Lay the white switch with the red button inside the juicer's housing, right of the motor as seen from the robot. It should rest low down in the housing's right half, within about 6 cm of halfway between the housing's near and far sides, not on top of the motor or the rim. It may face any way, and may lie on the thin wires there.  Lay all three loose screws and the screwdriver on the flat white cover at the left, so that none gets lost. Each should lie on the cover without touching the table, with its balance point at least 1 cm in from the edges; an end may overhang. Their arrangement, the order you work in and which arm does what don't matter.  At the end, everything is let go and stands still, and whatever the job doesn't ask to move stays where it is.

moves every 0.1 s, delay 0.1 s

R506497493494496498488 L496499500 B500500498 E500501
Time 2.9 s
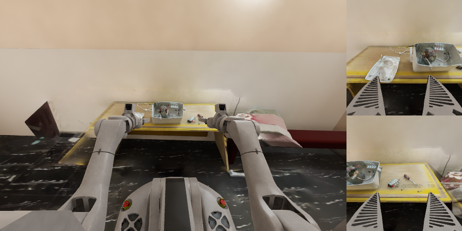C530 R560613444497544590600504501119e554590289 L449614442500545589600500500119e438591286 E500530

R511496486488491495488 L493499500500499500500
R515490484486489494495 L490500500
R517489484486489493500 L489500500500498500500
R519490484486490493500 L486500500500497500500
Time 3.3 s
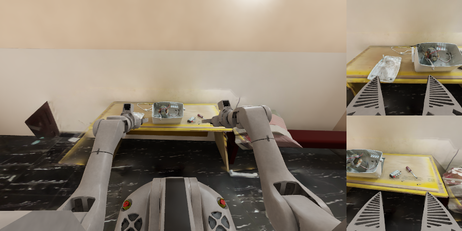C530 R564613436488563577598498518107e569585297 L445614442498545589600500502119e437591286 E500530

R521491484486490493500 L484499500
R524493483485490493500 L481499500500497500500
R533495478483490491500e589431524 L479500499500497500500
R546494474481490489500e579422524 L478500499500496500500
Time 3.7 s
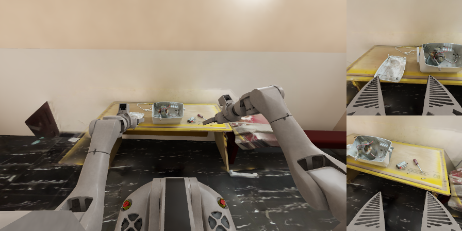C530 R561614431481574565595496532107e587572305 L438614442495545589600500506119e436591285 E500530

R555491475481491489500e562419522 L475500499500496500500
R559479486486494491500e539429518 L475500498500496500500
R537478490489492494500 L474500498500496500500
R528485489489491494500 L474500497500496500500
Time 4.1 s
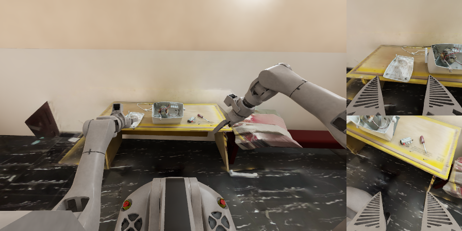C530 R577617417484592536587495550107e604547313 L427614441489545589599500512119e434591285 E500530

R525488488489491494500 L474500497500496500500
R524491486489491495500 L477501497500496500500
R523495484489490495500 L479500497500496500500
R515494493494494497500 L487500498
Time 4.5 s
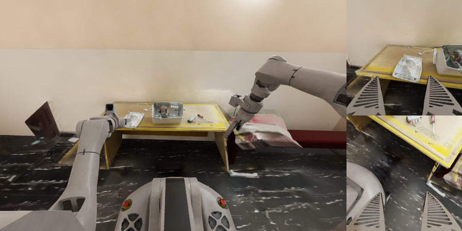C530 R587618409488598518579499561107e606537316 L419614440485545588599500517119e433591284 E500530

R512498493498497498500 L490500498
R518510482498497498500 L490500498500499500500
R524516475497497498500e520497483 L489501498500498500500
R516511483e513496489 L495500499
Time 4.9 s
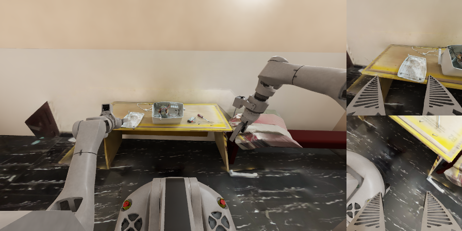C530 R593622402490599513577499564107e609534314 L415614439483545588598501519119e432591284 E500530

R513506489 L495500499
R513511485 L494500498
R515516482 L493500498500499500500
R511514485 L496500499
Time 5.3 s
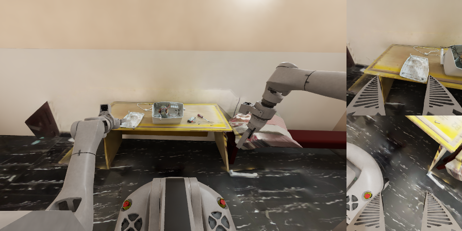C530 R599625397490599514577499564107e614535308 L413614439482545588598501520119e432591283 E500530

R507510489 L497500500
R505508491 L497500500
R504507493 L497499499500499499500
R504507494 L498500499
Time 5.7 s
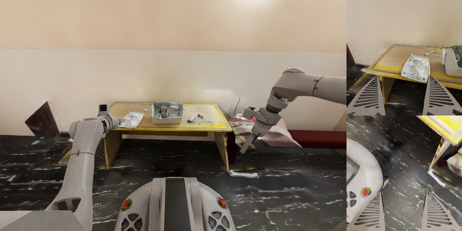C530 R602629394490599514577499564107e618536305 L411614438481545587598501521119e432591283 E500530

R503506495 L499500500
R502505496 L498499500
R501504496 L498499500
R501504496e503496497 L498499500
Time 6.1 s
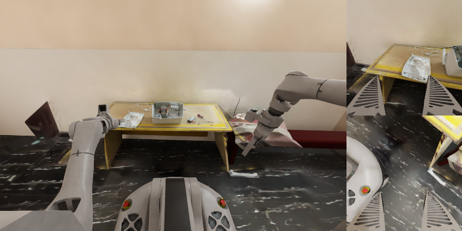C530 R604631392490599514577499564107e619537303 L411614438481545587598500521119e432591283 E500530

R502504496e503496497 L498500500
R502499501
hold
hold
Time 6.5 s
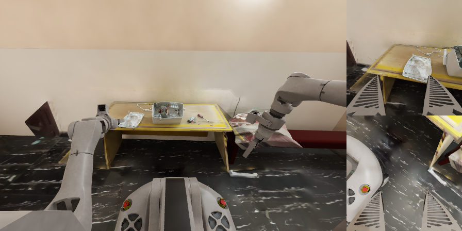C530 R604632391490599514577499564107e620536302 L410614438481545587598500521119e431591284 E500530

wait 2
B505502501
B509503503
B514505504
B518506504
B520508504
B521508505
B522508505
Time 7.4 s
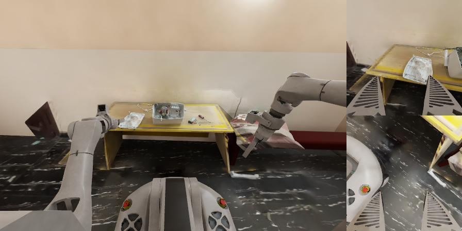C530 R603633392489598514575499566107e620537303 L408615435479545587597500523119e432592280 E500530

B522508505
B522508505
B522509506
B522509506
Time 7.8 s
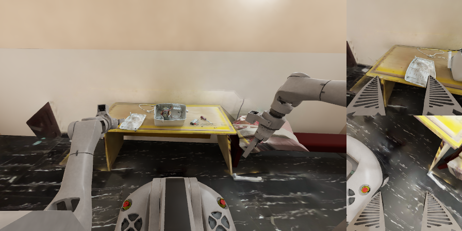C530 R600633390490598514577499564107e616537301 L407615437481545587598500521119e428592282 E500530

B522509505
B522509505
B522508505
B521508505
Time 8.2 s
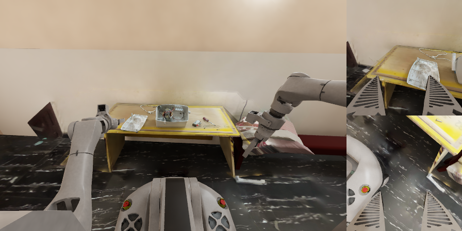C529 R603630391490598514576499564107e620534301 L409612437481545587598500521119e431589282 E500530

B521508506
B521508506
B522508505
B522508505
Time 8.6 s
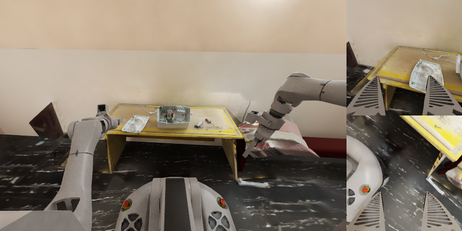C529 R603630397490598514576499565107e620535307 L409613442480545587598500522119e431589287 E500530

B522508505
B522509505
B522509506
B522509506
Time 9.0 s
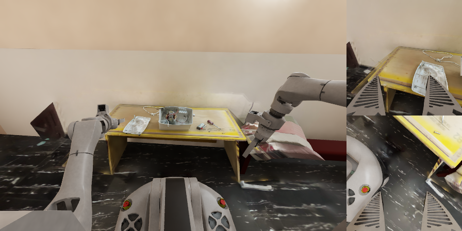C529 R601633392489598514576499565107e619538303 L407615436480545587597500522119e430592281 E500530

B522508506
B522508505
B522508505
B521508505
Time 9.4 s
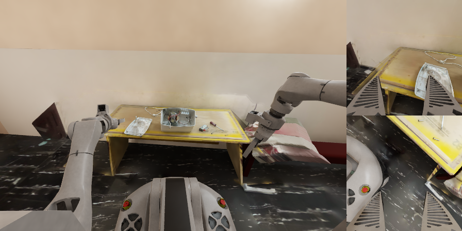C529 R599632391490598514576499565107e615537302 L405614437481545587598500522119e427591282 E500530

B521508505
B521508505
B522508505
B522509505
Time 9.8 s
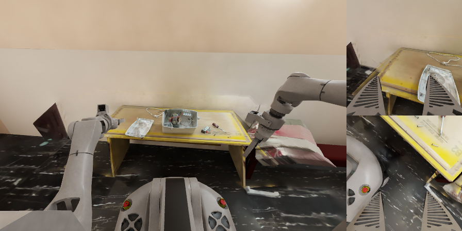C529 R601631391490598514576499565107e618535302 L407613437481545587598500522119e429590282 E500530

B522509506
B522509506
B522508505
B522508505
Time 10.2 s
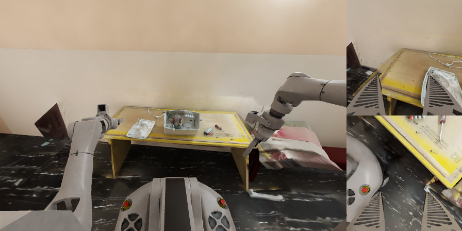C528 R601625391489598514576499565107e618529301 L407607435480545587598500522119e429584281 E500530

B522508505
B522508506
B522508506
B522508505
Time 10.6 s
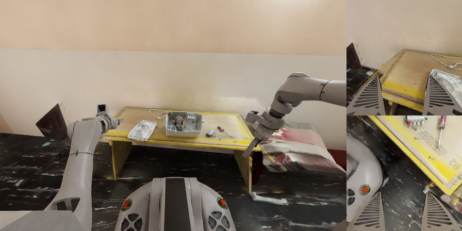C530 R604632391489598514576499565107e621536302 L409614436480545587598500522119e432591281 E500530

B522508505
B522508505
B521508505
B521508506
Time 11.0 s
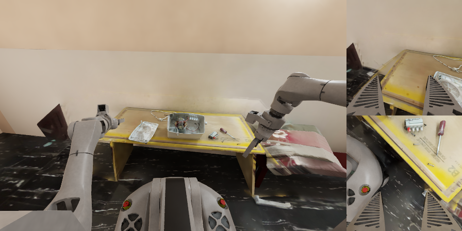C529 R602633391490598514576499565107e619538301 L408615436480545587598500522119e430592281 E500530

B521508506
B522508505
B522509505
B522509505
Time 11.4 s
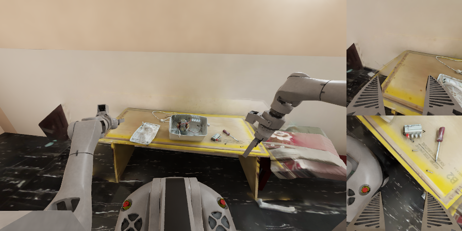C530 R607633387489598514576499565107e624538298 L412616432480545587598500522119e435592278 E500530

B522509505
B522508505
B522508506
B522508506
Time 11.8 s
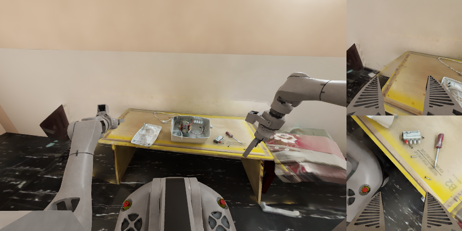C530 R604634390490598514576499565107e621538301 L410616436481545587598500521119e432592281 E500530

B522508505
B522508505
B522508505
B522508506
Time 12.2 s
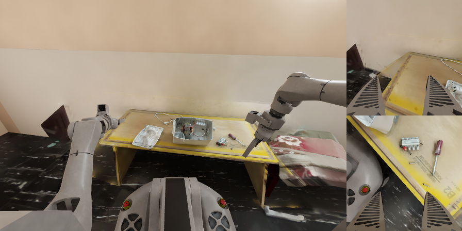C530 R598638390490598514576499565107e615542301 L404620436481545587598500522119e427597281 E500530

B522508506
B522508505
B522508505
B522508505
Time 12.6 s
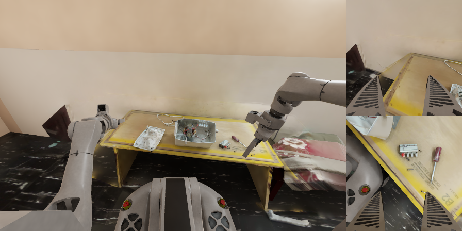C530 R602633391490598514576499565107e619538302 L408616437481545587598500522119e431592282 E500530

B522508505
B522508506
B522508506
B522508506
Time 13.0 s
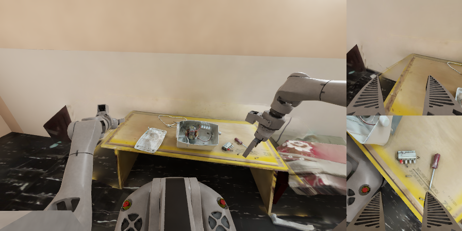C529 R605633391489598514575499566107e623538302 L410615434480545587597500523119e434592280 E500530

B521508505
B521508505
B521508505
B522508505
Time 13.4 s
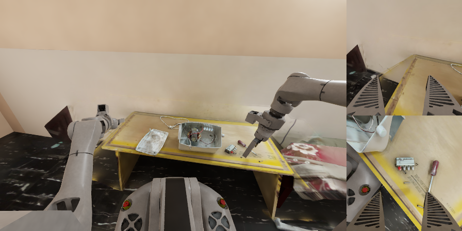C529 R601631393489598514576499565107e618536304 L406613437480545587597500522119e429590283 E500530

B522508505
B522508505
B522508506
B522508506
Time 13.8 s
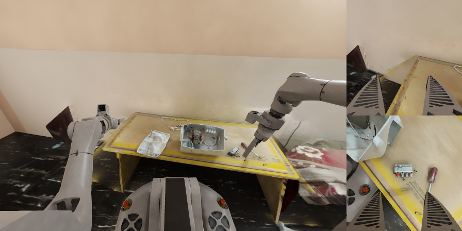C529 R605631390489598514576499565107e622535301 L410613434480545587597500522119e433590280 E500530

B522508505
B522508505
B522508505
B522508505
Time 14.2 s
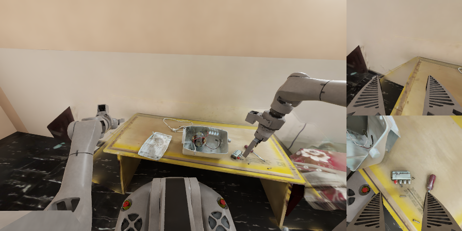C530 R602632394489598514575499566107e620536305 L407614436479545587597500523119e432591281 E500530

B522508506
B517507504
B513505502
B508503501
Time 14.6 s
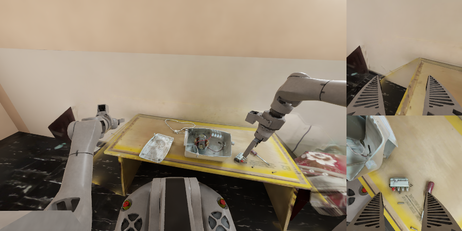C530 R604630390490598514576499564107e621535300 L410613436481545587598500521119e432589281 E500530

B505502501
hold
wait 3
R494509501
R488517503
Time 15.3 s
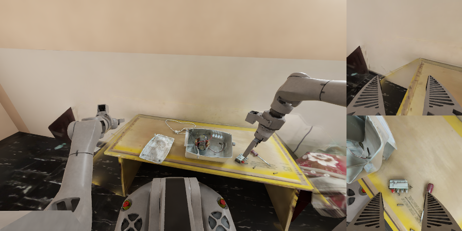C530 R601634389490598514576498565107e617538300 L407615434480545587598500522119e429592279 E500530

R485522502499499501500
R486520502
R488517502500499500500
R490514502
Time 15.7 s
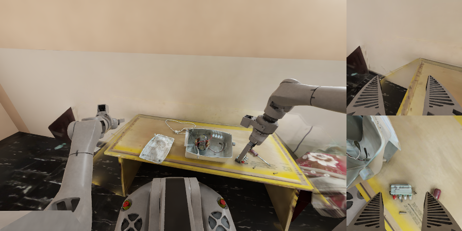C530 R596641390490599514575499566107e615541301 L407615434480545587598500522119e429592279 E500530

R494509500
R496507501499499501500
R497508502
R498509500
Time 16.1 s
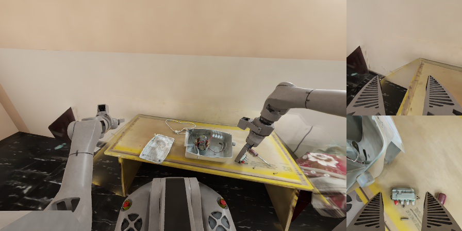C530 R594644391488598513575500566107e614543302 L407615434480545587598500522119e429592279 E500530

R500510498
R501508499
R500508500
R500508500
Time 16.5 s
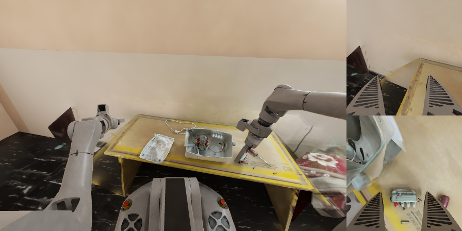C530 R593646391488598513575500567107e613544303 L407615434480545587598500522119e429592279 E500530

R500507500
R501504500
R501502499
R500502499
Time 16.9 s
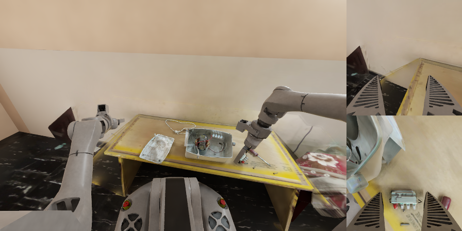C530 R593647391489598513575500567107e612544303 L407615434480545587598500522119e429592279 E500530

R500502499
R501502499
hold
hold
hold
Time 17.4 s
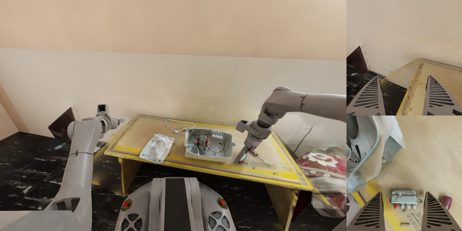C530 R593648390489599513575500567107e612545303 L407615434480545587598500522119e429592279 E500530

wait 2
R500500500500500500460
R500500500500500500460
R500500500500500500460
R500500501500500500460
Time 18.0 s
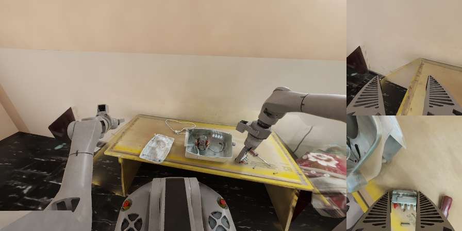C530 R593648390489599513575500567068e612545303 L407615434480545587598500522119e429592279 E500530

R500500501500500500460
R500500500500500500460
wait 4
R500491500
R500483500
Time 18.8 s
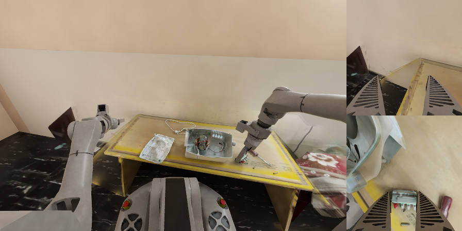C530 R593648390489599512575500567068e613543303 L407615434480545587598500522119e429592279 E500530

R499467496501495499490
R498456491502491498490
R495447486503488498490
R493442483503486497490
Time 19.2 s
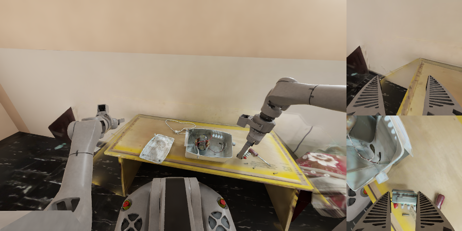C530 R592633386489599513566497575068e617537299 L407615434480545587598500522119e429592279 E500530

R488444484504487497490
R483447486504488497490
R478461491503490497490
R474472498502491498490
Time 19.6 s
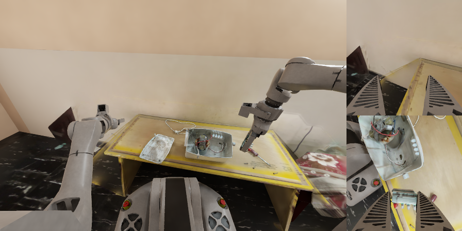C530 R585614381491598516552491585068e622529295 L407615434480545587598500522119e429592279 E500530

R469486503502491497490
R465494507502491497490
R466498508502491497490
R467504509502491497490
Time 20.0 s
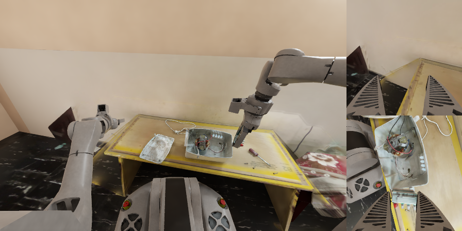C530 R573611382493598517540487591068e619527300 L407615434480545587598500522119e429592279 E500530

R466510510502491497490
R475510506501494498490
R481517506501494498490
R484525508502492497490
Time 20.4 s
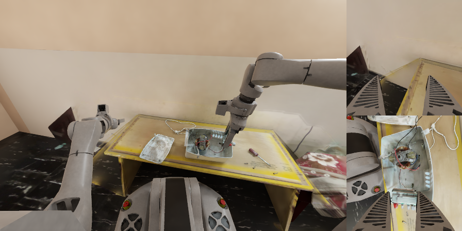C530 R562615385494598520531483594068e614529306 L407615434480545587598500522119e429592279 E500530

R485526505501493497490
R491526502500495498490
R496525503500497499490
R498524502
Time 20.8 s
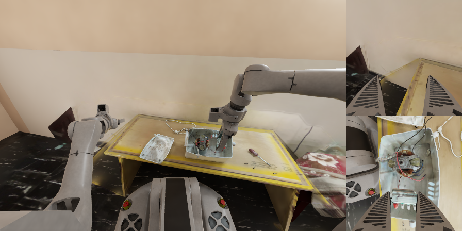C530 R558624388495598522522480595068e611532308 L407615434480545587598500522119e429592279 E500530

R499520501499499499490e496503503
R500514500e497500502
R498508501
R498507501
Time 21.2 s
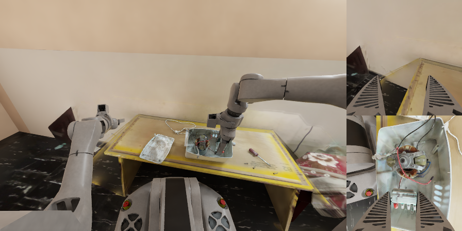C530 R558629389496598522521480596068e610534309 L407615434480545587598500522119e429592279 E500530

R499509499
R499509498
R499508498
R499508498
